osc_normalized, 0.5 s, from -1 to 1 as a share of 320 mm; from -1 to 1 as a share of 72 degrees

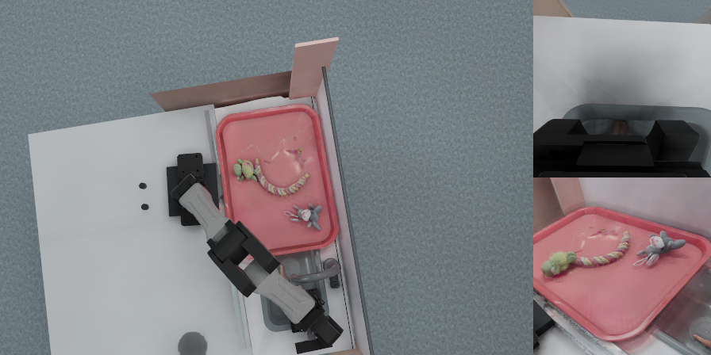R 278 -322 -46, 1 -22 -98, -99 -11 1, 40. Camera 203 -109 1168, 0 11 -99, 100 -8 0

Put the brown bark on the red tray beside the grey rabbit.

[-0.003, 0.002, 0.037, 0.001, 0.000, 0.000, 1.00]
